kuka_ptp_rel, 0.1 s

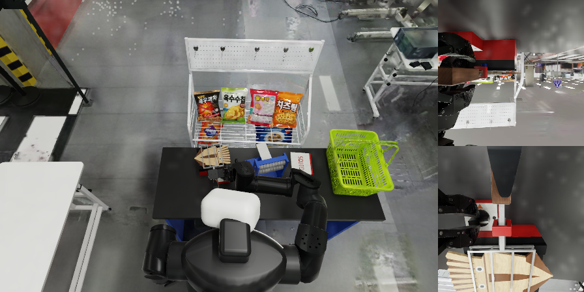R joints -65 -23 88 -107 2 68 42, 483 32 57, 35 24 -91, 90 18 39, 16. L joints 4 11 -65 -98 111 -74 -24, 409 77 96, 98 18 0, 0 0 100, 45. Camera -124 31 1322, 53 2 -85, 3 -100 -1

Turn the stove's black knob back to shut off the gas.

R: PTP_REL {A1 0.60, A2 0.28, A3 -0.94, A4 0.18, A5 -0.31, A6 0.88, A7 -0.24}
R: GRIP(11.8)
L: GRIP(45.6)
